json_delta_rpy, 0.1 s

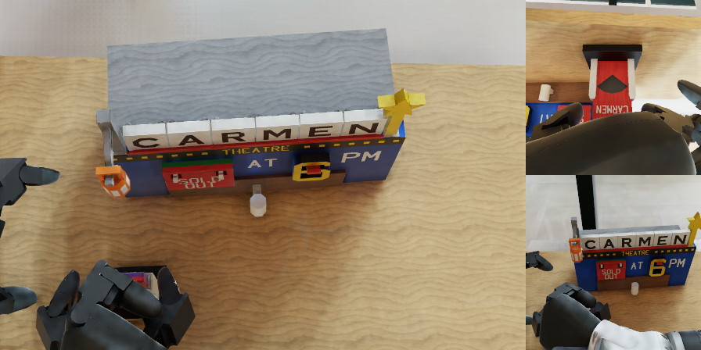R 274 117 153, 77 4 -64, -6 100 0, 67, tips -30 39 126, -32 117 125, -58 39 54. L 317 188 150, 25 -57 -78, 89 -19 42, 94, tips 20 22 125, 23 130 125, 46 35 50. Camera 144 -8 880, 31 0 -95, 2 -100 0

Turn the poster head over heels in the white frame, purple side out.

{"right": {"position": {"x": -0.4, "y": 0.9, "z": -0.1}, "rotation": {"roll": 0.1, "pitch": 0.1, "yaw": 0.1}, "grip": 0.36, "thumb": {"thumb_x": 0.6, "thumb_y": 4.4, "thumb_z": 0.2}, "index": {"index_x": 0.8, "index_y": -3.6, "index_z": 0.1}}}
